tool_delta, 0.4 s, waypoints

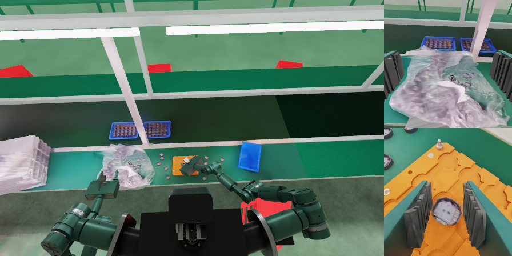R -65 1386 647, -50 71 50, 72 2 70, 28. L -483 1156 478, -3 36 93, 100 -4 5, 80. Camera 1440, 0 82 57, 100 1 0

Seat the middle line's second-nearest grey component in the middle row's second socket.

R502494514500500500472 L500500500500500500500
